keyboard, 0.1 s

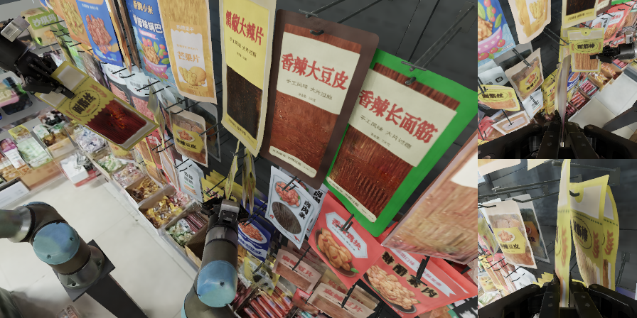R -31 659 459, 3 35 94, 97 21 -11, 8. L -428 397 593, 60 80 6, 10 0 -100, 2. Camera 1816, 0 73 68, 100 -1 0

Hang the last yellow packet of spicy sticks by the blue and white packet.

R> d2 f1 x8 L> x2
